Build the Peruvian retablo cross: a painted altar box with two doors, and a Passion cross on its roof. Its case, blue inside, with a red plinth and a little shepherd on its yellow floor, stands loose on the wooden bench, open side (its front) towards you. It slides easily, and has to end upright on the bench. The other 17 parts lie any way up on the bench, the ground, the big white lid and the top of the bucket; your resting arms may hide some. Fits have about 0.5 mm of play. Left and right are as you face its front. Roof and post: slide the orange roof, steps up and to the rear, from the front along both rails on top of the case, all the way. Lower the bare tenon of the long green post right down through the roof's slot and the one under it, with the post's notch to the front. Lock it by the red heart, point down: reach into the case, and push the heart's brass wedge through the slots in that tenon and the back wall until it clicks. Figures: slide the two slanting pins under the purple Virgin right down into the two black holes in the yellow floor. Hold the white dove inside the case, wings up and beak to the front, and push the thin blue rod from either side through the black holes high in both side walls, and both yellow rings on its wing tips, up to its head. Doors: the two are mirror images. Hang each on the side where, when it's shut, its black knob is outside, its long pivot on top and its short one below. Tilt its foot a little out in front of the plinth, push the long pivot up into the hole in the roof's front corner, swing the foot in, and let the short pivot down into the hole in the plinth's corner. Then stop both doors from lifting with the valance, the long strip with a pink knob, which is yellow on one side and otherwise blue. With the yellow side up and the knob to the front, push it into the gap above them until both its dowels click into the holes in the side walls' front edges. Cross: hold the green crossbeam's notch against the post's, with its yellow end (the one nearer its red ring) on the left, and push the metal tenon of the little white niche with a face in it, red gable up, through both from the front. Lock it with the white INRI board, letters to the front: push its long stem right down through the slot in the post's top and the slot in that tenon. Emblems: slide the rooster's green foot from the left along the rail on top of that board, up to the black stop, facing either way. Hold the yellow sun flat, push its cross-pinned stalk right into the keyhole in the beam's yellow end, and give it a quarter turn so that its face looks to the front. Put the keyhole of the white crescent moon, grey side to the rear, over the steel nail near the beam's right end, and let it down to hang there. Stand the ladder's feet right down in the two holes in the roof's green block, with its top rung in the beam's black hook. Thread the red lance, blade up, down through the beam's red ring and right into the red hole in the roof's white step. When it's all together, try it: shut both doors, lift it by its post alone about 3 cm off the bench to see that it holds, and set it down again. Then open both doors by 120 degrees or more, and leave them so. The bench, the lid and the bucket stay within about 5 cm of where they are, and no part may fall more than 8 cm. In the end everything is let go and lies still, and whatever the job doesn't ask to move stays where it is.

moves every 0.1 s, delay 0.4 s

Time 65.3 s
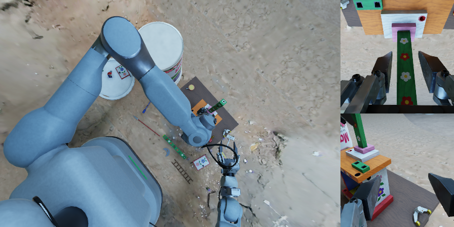C582 R570722246517525595598499482062e532651105 L546710279535585539430496571033e462610315

R482527498497517503500 L496496497
R480530501497518503500 L497501499
R479532503498518503500 L498501499e503489496
R478532505498516503500 L498501500e503487495
R483530504497514502500
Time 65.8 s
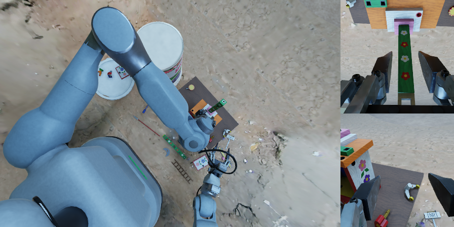C582 R566734240550531581585500447062e523660104 L543701275536585538430497571033e461602315

R486525504497512502500 L498501501
R489521502498509502500e475525515 L498502499
R490517502499507501500e478519513 L499501499
R494515500498506501500 Le502492496
R495511501498505501500 Le502491496
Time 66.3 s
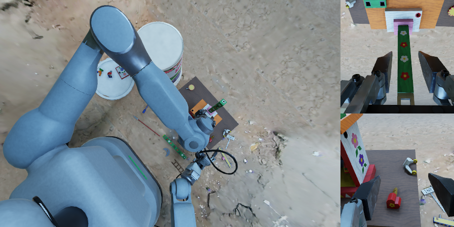C582 R558748242570535562566500425062e511679112 L543701276535585538430497571033e462599314

R496509501499504500500
R496508501500503500500
R496508500499503500500
R496507501499503500500
R495507501499503500500
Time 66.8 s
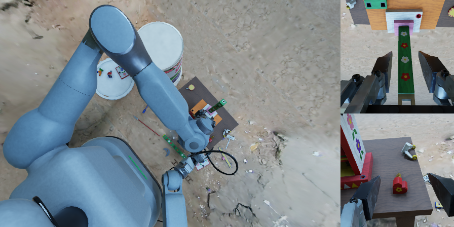C582 R554754243575537554559500419062e503687118 L542701275535585538430497572033e462597313

R497506500
R498504500
hold
hold
hold
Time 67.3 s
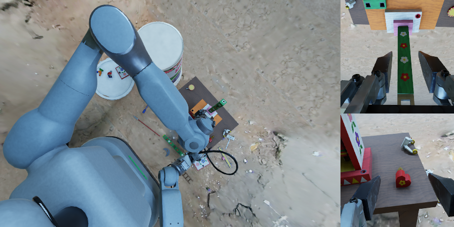C582 R553756243578538551555499416062e500689121 L542702275535585539430497572033e462597313

R504506502500500500477
R506511504500500500477
R507512505500500500484
R505508503
R505505503
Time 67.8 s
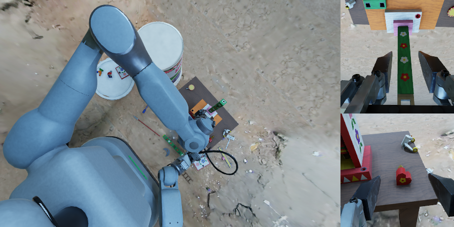C582 R553758243578538550555499416055e499690122 L542702275535585539430497571033e462597313

R505504504
R506504504
R506504503
R506503503
R507503504
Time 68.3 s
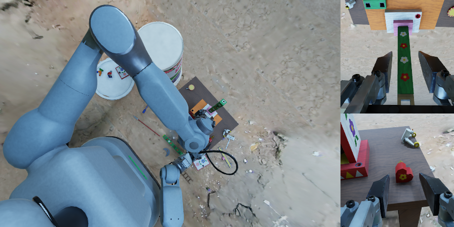C582 R555762245578538550555499416040e500692125 L542702275535585539430497571033e462597313

R505501503
R503500502
hold
hold
hold
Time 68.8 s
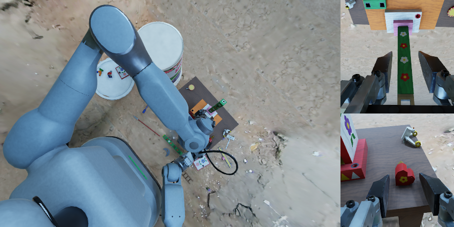C582 R557764246578538550555499416040e500692127 L542702275535585539430497571033e462597313

hold
R500500500500499501460
R500500500500499501460
R501499499500500500473
R500499500500500500476
R500499500500500500476
R500499500500500500476
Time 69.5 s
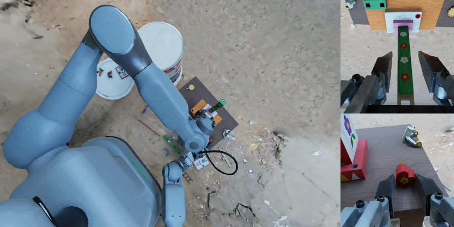C582 R558764247577538551555499417025e500692127 L542702275535585539430497571033e462597313

R500494500 L495500505505506500540
R500488500 L491499510510512500540
R501483499500500499490 L487500511512515501540
R500480497500499498490 L487500512512514501538
R501479496499498497490 L486500512513514502526
R502479494499497496490 L487500511513514502514
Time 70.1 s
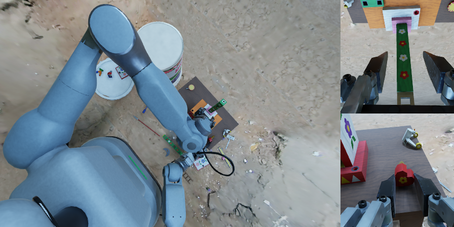C582 R558761247577538551555499417024e501691126 L541701277539582541437492577064e462595313

R502479492499495494490 L488500510512514501500
R502481490497494492490 L487501510512515501500e494495502
R501484490497493491490 L486502510512515502500e494497503
R501485489497493491490 L486502511512513502500
R500487489496493491490e505486485 L488501510512513501500
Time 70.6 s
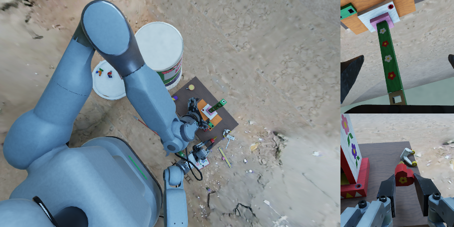C582 R560751244577534554559494419024e504687120 L536701283551572548458472587101e461589311

R498488492497492491490e505487486 L488502510512514502500
R497490493496492491490 L488504509513514502500e496502504
R497491494496492491490 L489504509513514501500e495506506
R494493497496492492490 L487507508511513502500
R493495498496492492490 L488506509512513502500
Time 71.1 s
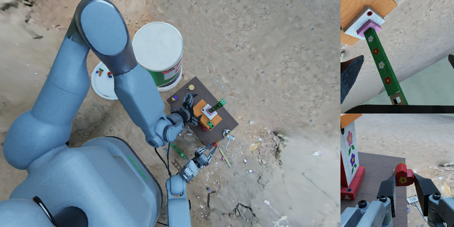C582 R560743240575525561566480427024e509681114 L532701287562563547480454587101e459586311

R491496502496491492490 L491505507512513502500
R490498504495491492490 L491506507513513502500e495508507
R490500505495491492490 L492505507513514501500e492512511
R489502507495491493490 L490509507511513501500
R488504509495491493490 L492509506512513501500
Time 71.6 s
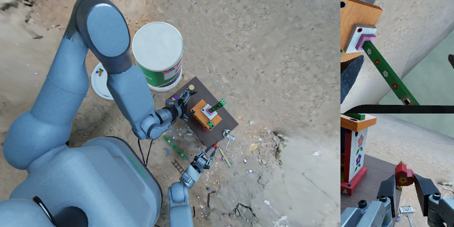C582 R557738239568517571572463441024e513675109 L527703291574552542504434575101e459586312

R486504512495491493490 L493509506513513502500e496510507
R485507514495491493490 L495509505513513502500e491513511
R485507515495491493490 L495510507512512501500
R484508517495491493490 L496511504512513501500
R483508519495491493490 L497511504513513501500e495511507
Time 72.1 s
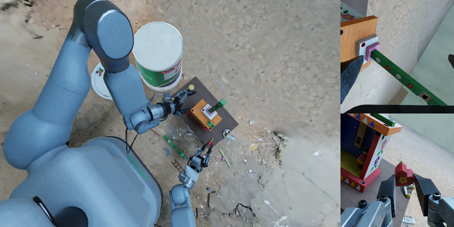C582 R552738243559516580574450455024e516673109 L525705293583545532521420556101e459589312

R482510521495491493490e498510510 L498511503513514501500e490513511
R483510521496491494490e497510510 L497512505512513500500
R488509519496494495490 L499512503512513500500
R491508518496497495490 L500513501513513501500e499509503
R491506517498501496490 L501512500513514501500e494510507
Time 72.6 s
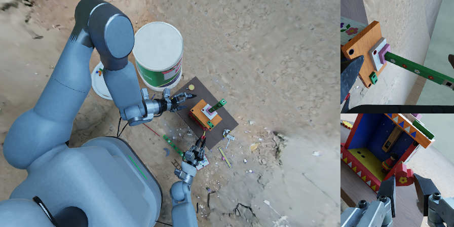C582 R542742254545516588572436475024e517676114 L524710293590539517534410527101e458594315

R494505515498503497490 L501513502512512500500
R498503513499507499490 L502514501512513500500
R503501511500510499490 L502515497512514501500e504508499
R503501510500512500490 L503514499513514500500e503508500
R504502508499512500490 L503514500513513500500
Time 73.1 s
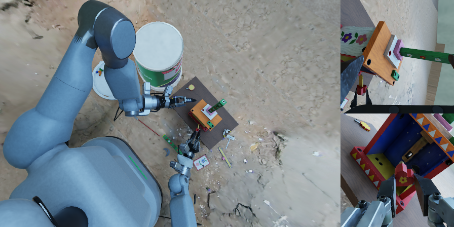C582 R537746263543518588568429481024e514683120 L524716293593538503538407497101e459598316

R503501509500512501490 L504515497513514500500
R505501509500513501490 L504515495512514500500
R504502509500513500490 L504516496513514501500
R504502508500513500490 L504516495513514501500
R504503507500512500490 L504515496512513500500
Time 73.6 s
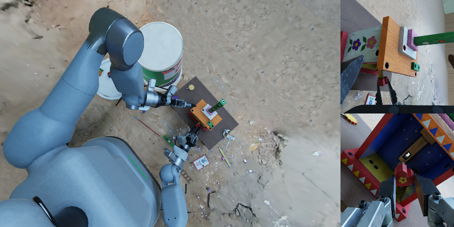C582 R539746269561518577562429468024e505691129 L525723290591540486533412467101e464602312

R504502506500510500490 L503514497510511500500
R503503504499508500490 L503511497508509500500
R502502501499504500490 L502506499504505500500
R501502501500503500490 L501505499503504500500
R502502501500504500490 L501506498504505500500
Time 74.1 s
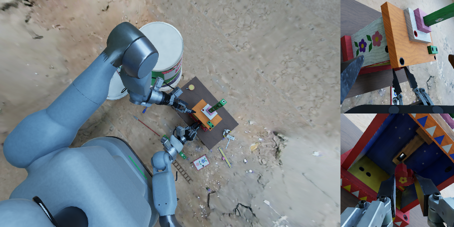C582 R541746273575518564555429455024e495698139 L527730288586544475524421444101e472605306

R501501503500505501490 L502507497505506500500
R502501503499505500490 L502507498505506500500
R502501503499505500490 L502506498505505500500
R502501502500504500490 L501505499504504500500
L500502499
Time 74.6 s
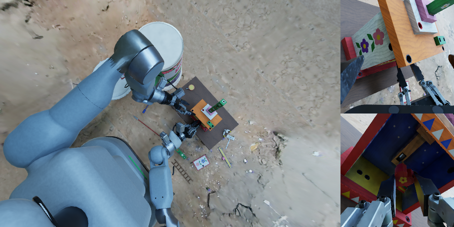C582 R542746274581518556551429451024e490701146 L528733287583547469517427434101e476607302

hold
hold
hold
hold
hold
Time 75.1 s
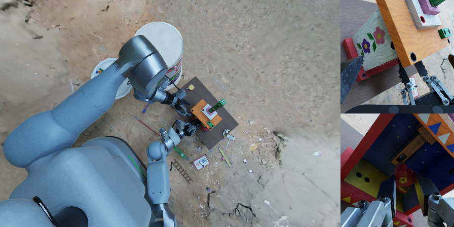C582 R542747275583519552548429448024e487702150 L529735286581548467514430430101e479608299

R501500502500500499490
R502500503500500498490
R501500503
hold
hold
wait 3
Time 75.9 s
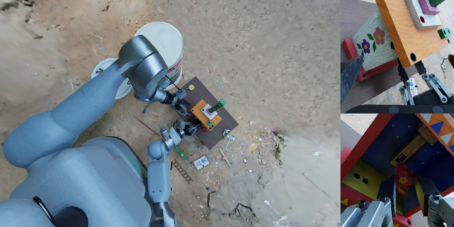C582 R543747276584517551547428448024e487702151 L529735286581548467513430430101e479608299

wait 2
R502500501
R503500503
R503500503
R502501502
R503501502e509499502
R503501502e511499502
R503499502
R502501501
R502502499
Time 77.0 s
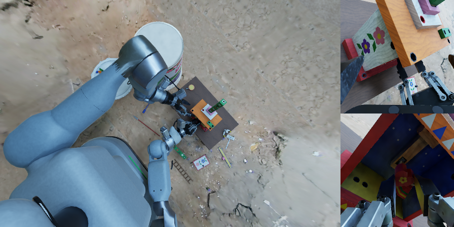C582 R544747277584517552547429448024e488702152 L529735286581548467513430430101e479608299

R501502499
R501502499
R501502499
R500502499
hold
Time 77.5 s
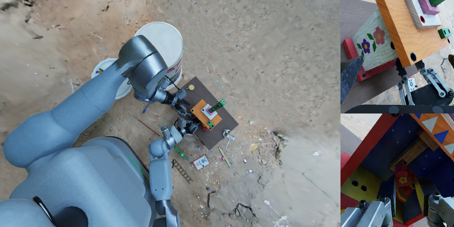C582 R545746278584517552546428448024e491702153 L529735286581548467513430430101e479608299

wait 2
R502501501
R504502503500499500490
R505500503
R504500502
R502500502
R502500502e509499504
R502500503e511499504
R503500503
R503500502
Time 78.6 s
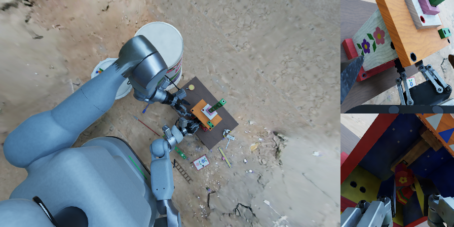C582 R547747279583517553547428449024e492702154 L529735286581548467513430430101e479608299

R503500503
R504500504
R504500504
R503500503
R503500502e510498504
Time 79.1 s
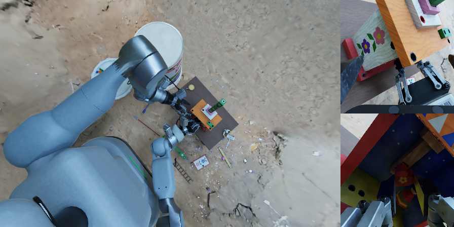C582 R548747280583517552547428449024e495702155 L529735286581548467513430430101e479608299

R503500502e511498504
R502500502
R502500501
R502500501
R502500502
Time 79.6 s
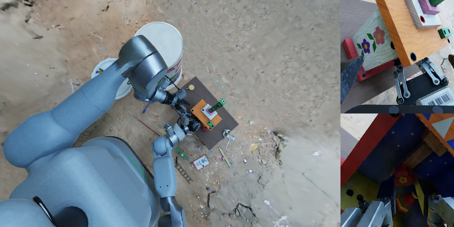C582 R549747282583517552547428448024e497701157 L529735286581548467513430430101e479608299

R502500502
R502500502e507498503
Re507498502
hold
hold
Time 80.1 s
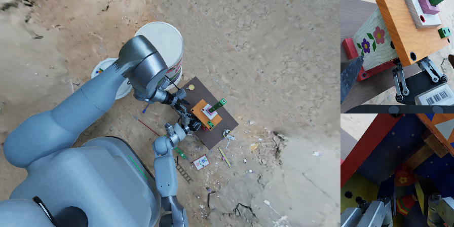C582 R550747282583517553547428449024e498701157 L529735286581548467513430430101e479608299

hold
L495492505493495499460
L490484510487491497460
L487481513485489497460
L489480510484489497470
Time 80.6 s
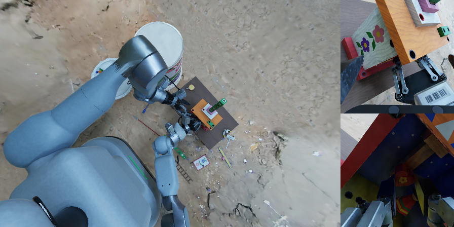C582 R550747283583517552547428449024e500701158 L529735286581548467513430430101e477608301

L490479510484489496482
L490480510485489496492
L491481509485488497500
L492480508484489497500
L494480507484489496500
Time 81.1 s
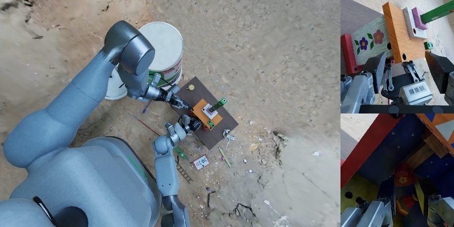C582 R550747283583517552547428448024e500701158 L524727291588537470519415450047e468607310

L495481508485489496500
L496481504485489496500
L497481505485489496500e471502515
L499482502484489495500e470504515
L500483503484488495500
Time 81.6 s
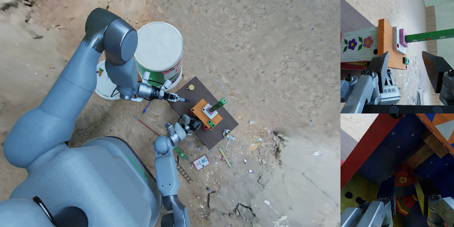C582 R550747283583517553547428448024e500701158 L519717296595523481520404483043e455607320

L501484500484489496500
L502485499485490496500
L504485498485489495500e473512510
L504487497484489495500e469516511
L506488497484489495500
